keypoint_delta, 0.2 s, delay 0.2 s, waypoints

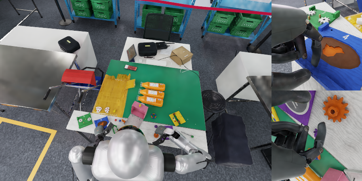R 250 1288 339, -2 100 1, -83 -2 56, 35, tips 16 99 123, 8 133 140, -4 97 79, -24 102 82, -45 98 76. L -274 1303 392, 13 91 40, 35 34 -87, 8, tips 8 -112 105, -3 -122 138, -11 -95 78, -31 -98 78, -52 -94 71. Camera 1341, 2 84 54, 100 -3 0

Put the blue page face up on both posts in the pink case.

R500500500505499497497499502t500501499i500499500 L592450509526497488546503476t500500500i500499500
